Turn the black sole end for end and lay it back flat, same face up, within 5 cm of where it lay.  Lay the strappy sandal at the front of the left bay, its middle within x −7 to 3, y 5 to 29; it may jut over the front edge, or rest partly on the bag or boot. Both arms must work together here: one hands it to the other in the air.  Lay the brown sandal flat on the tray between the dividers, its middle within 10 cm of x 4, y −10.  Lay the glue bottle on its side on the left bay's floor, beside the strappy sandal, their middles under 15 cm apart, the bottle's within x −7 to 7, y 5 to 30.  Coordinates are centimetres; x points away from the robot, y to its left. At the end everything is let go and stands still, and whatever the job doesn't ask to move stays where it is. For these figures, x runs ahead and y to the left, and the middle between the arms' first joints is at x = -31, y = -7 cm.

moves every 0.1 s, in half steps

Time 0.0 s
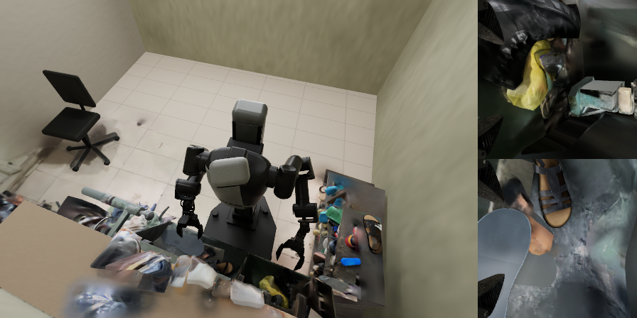C554 R427853360496584446401502511093e443798468 L561852323458560432415500553092e584782447

R504498491498498500500e497502497
R518496468494490499500e491510486
R536490437487480499500e479520470
R559484412484470499500e470526455
R578478396480460502500e461532441
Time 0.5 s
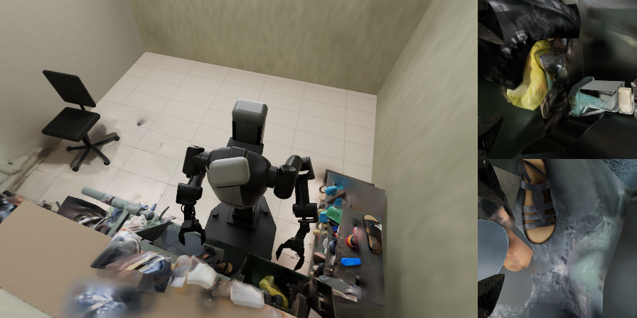C554 R435850347505579438400502494093e438801462 L561852323458560432415500553092e584782447

R597474387478450505500e454532428
R611472395480440510500e448530419
R619474407481432516500e444524412
R622484427483428524500e440516409
R611502454487424535500e437508407
